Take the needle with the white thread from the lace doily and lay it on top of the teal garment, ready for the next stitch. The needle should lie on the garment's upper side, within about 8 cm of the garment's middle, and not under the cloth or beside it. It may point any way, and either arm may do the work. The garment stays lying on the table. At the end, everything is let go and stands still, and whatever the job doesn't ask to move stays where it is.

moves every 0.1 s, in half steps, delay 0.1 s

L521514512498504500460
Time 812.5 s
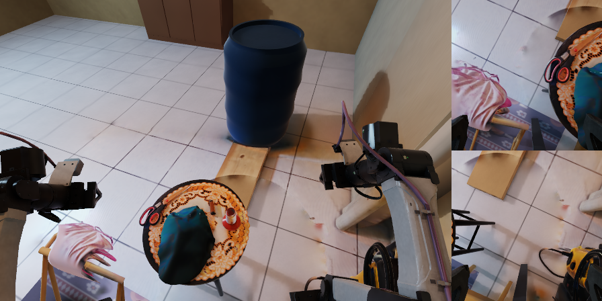C549 R577641337496588547600501508090 L392638323495588548600501507090

L542530525496508500460
L560544535494510499460
L564550539492506499474
L560548543494502501483
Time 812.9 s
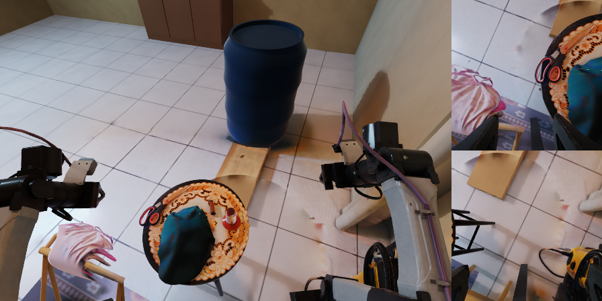C549 R577641337496588547600501508090 L401643327500589546600501498029

L539534532496498502495
L539532532498498502500
L544534535498498502500
L558544541496502502500
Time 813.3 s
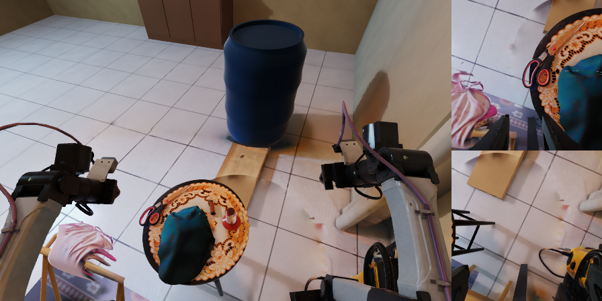C549 R577641337496588547600501508090 L410648333501590544600502494025

L543538533
L541538533496498502500
L544536535496498502500
L560542541496502502500
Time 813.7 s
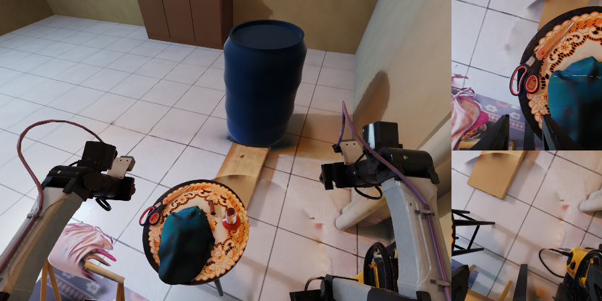C549 R577641337496588547600501508090 L418654338502591542600502490025

L547536531
L543530533498500500500
L546528535498500500500
L560536543496502502500
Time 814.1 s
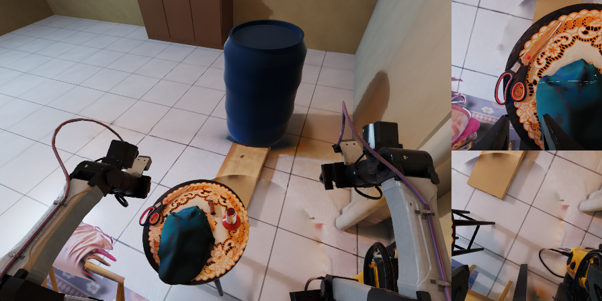C549 R577641337496588547600501508090 L427660342504592539599502486025

L550526538
L548522538500502500500
L548518540502502500500
L561526547500504500500
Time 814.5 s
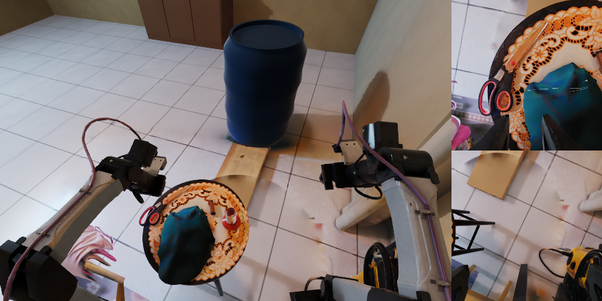C549 R577641337496588547600501508090 L436666347505593535598502482025

L550524538
L550528536498502502500
L550528536498502502500
L561532545498504502500
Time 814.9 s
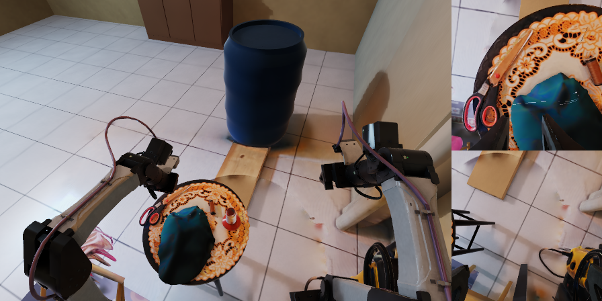C549 R577641337496588547600501508090 L445671353506594533598502478025

L549528534
L547534531496504502500
L547534531496504502500
L560540541496504500500
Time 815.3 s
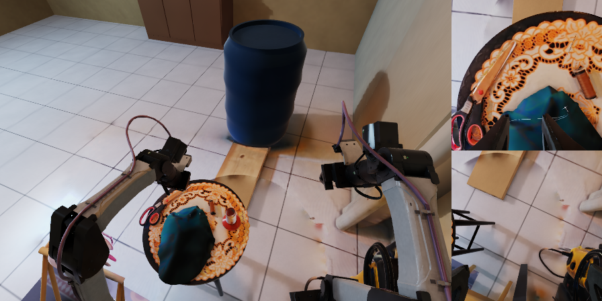C549 R577641337496588547600501508090 L453677359507595531596502474025

L549536528
L548540523496504502500
L549542526494504501500
L558548535494506499500
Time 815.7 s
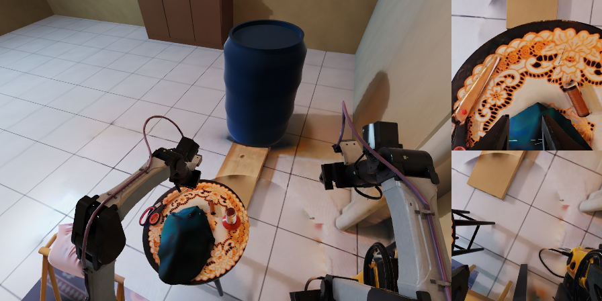C549 R577641337496588547600501508090 L461683364508595530595502470025

L546544523494506501500
L539556512492506501500
L539556512492506501500
L544558521494508499500
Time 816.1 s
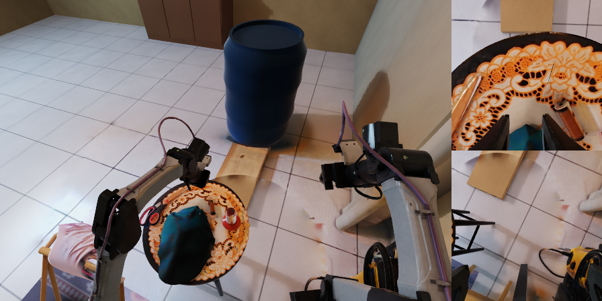C549 R577641337496588547600501508090 L468691368508596528594502467025

L542556519494508499500
L531552510492508501500
L522542504494508501500
L516536502494508499500
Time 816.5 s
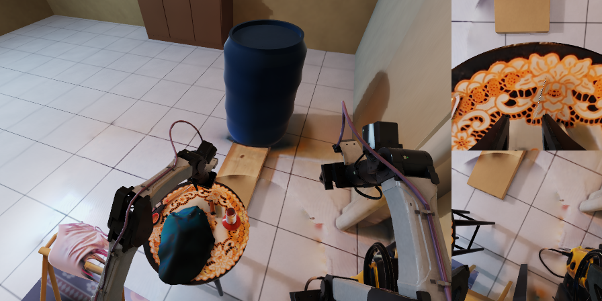C549 R577641337496588547600501508090 L473699371508596526593501464025

L512534497494506499500
L512532497494506499500
L510534497494506501500
L510532497494506501500
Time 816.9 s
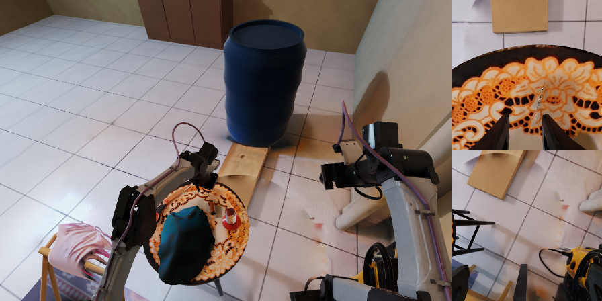C549 R577641337496588547600501508090 L474703372509597524593501463025

L512530499496506500500
L512528499496506500500
L512522497496506500500
L509518495496504500500
